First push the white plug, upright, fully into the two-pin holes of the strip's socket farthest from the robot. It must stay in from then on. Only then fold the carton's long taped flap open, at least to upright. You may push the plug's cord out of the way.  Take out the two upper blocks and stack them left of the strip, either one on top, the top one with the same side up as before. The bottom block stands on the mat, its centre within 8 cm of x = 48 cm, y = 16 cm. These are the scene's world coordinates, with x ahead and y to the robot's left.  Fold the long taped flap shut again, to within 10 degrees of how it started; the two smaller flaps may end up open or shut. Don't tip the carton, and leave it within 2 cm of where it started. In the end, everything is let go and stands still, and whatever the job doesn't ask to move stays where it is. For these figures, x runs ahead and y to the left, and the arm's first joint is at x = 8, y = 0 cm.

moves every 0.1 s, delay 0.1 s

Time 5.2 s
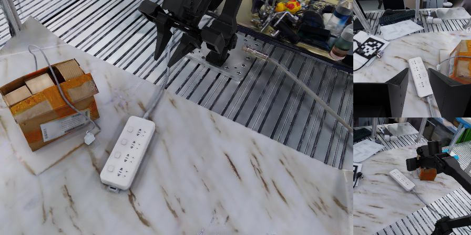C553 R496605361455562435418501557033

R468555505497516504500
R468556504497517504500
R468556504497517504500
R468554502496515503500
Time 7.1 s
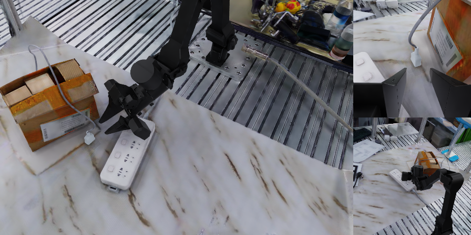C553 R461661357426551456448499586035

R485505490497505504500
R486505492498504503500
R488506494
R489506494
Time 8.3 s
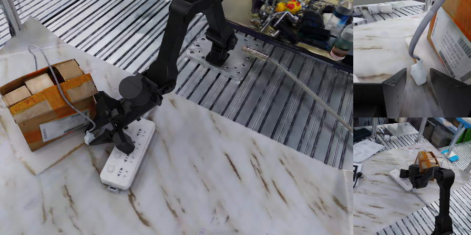C553 R451665351421546460454499589028

R500499500500500500479
R500500500500500500489
R500500501500500500489
R500500500500500500489
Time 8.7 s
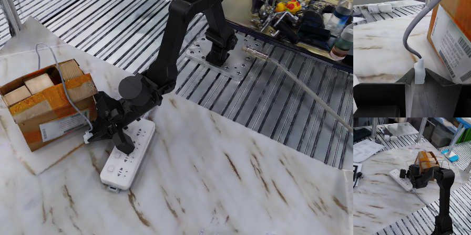C553 R451665351421546460454499589012

hold
hold
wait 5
R507496505
R514492510
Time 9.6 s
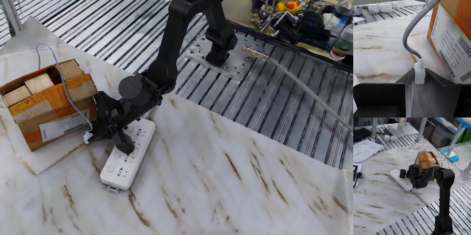C553 R452665352421546460454499589012

R518486508
R518481504
R515476495
R513474488
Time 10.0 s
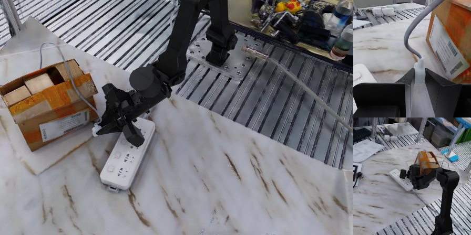C553 R459657353421546460454499589012

R513477483500495500490
R513481481500490500490
R514491479500484501490
R514497479500479501490
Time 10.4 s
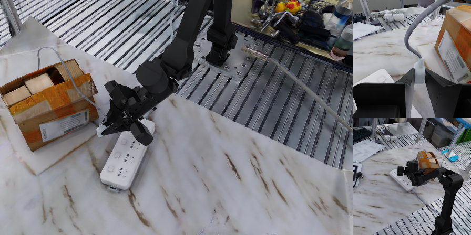C553 R463650347425546453446499584012

R515500479500477501490
R515501479501477501490
R516500479500477501490
R516500478500476501490
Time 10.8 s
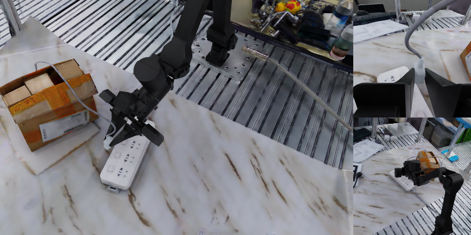C553 R469650338442545432423499564012

R515501479500477501490
R514501480500478501490
R511505485500483501490
R509511489500487501490
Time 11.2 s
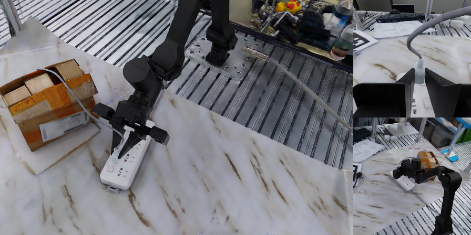C553 R476651329468544416406498534012

R505515495500494501490
R502515498
R500509500
R500504500
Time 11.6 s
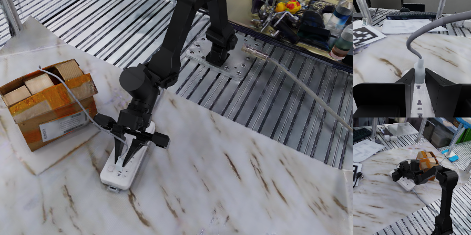C553 R476656328472544415405497530012

hold
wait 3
R500502500500500499490
R499505499500501498490
R499503498
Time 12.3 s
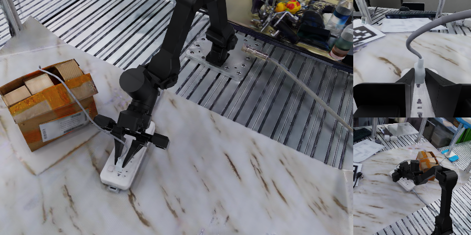C553 R476657328472544415405498530012

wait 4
R500501500
hold
R500502500
R500503500
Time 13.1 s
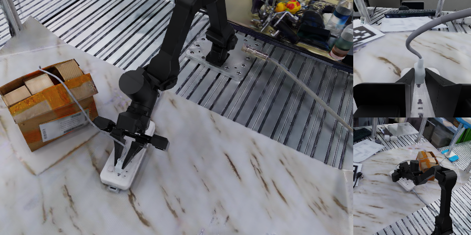C553 R476657327472544415405500531012

R499503501
R500503500
R500504500
R500505501
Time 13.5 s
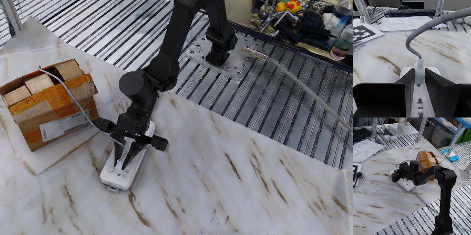C553 R476658327472544415405500531012

R500505501
R500504500
R500502500
hold
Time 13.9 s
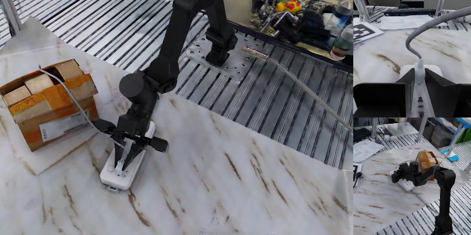C553 R476660327472544415405500531012

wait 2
R501503501
R500506501
R500508502
R500508502
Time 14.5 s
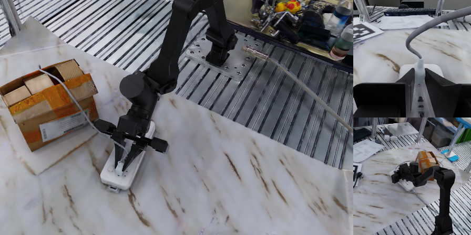C553 R476661327472543414405499531012

R500507502
R500504501
R500502501
R500502501
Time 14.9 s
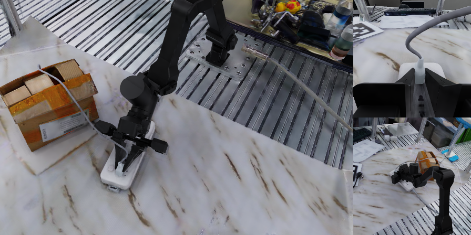C553 R476662328472543414405499531012

R500502501
R500502501
R500502501
hold
R500502501
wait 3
R500501500500500500521
R500501500500500500521
R500501500501500500519
hold
hold
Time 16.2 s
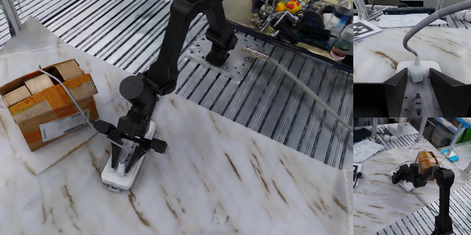C553 R476662328472544415405499531033

hold
hold
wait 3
R503494507499500500540
R506489516499500500540
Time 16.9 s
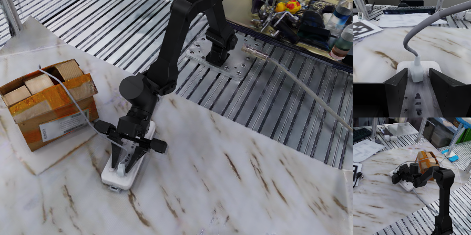C553 R476662329472544415405499531039

R508483525500500500540
R509476529499500501519
R510467529499502501500
R510461528499504501500
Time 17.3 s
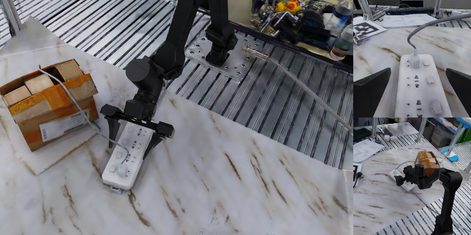C553 R480656339472545415405500532086

R503452525501508499500
R497447524503511497500
R479448520509515492500
R466452517513517488500
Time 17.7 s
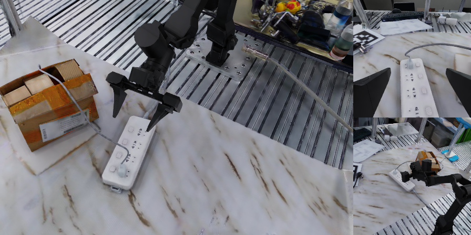C553 R480639349464550421409501542086

R455462513515518486500
R451472511514517487500
R450484509511514489500
R452490508509512492500
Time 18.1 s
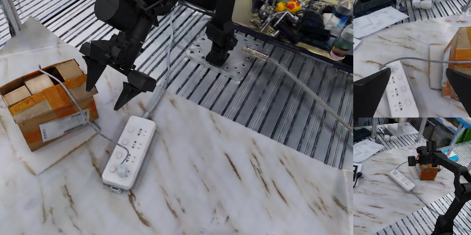C553 R462627354459572443423506563086

R454496506507510494500
R453497506506510495500
R456499506506510495500
R458498505505509496500
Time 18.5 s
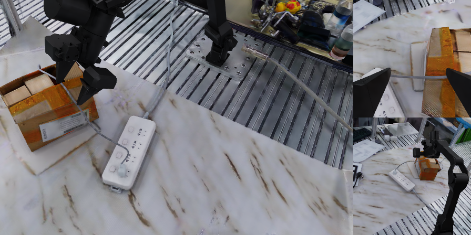C553 R442627358460582460435506576086

R469498503504506497500
R478498502502504498500
R489496500
R496496499
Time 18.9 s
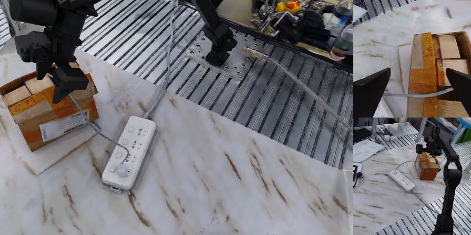C553 R433628359462586466440505580086

R499497499
R499497499
R499495499
R499496499
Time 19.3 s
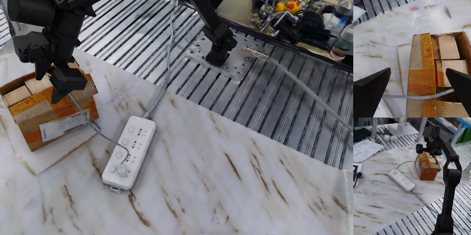C553 R432628359462586466440505580086

R499497499
R499498499
R500499500
hold
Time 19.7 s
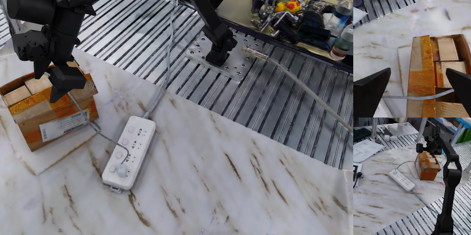C553 R432627359461585466440505580086

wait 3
R499510500500501500500
R497520501500502500500
R497529500500503500500
R498529499500503500500
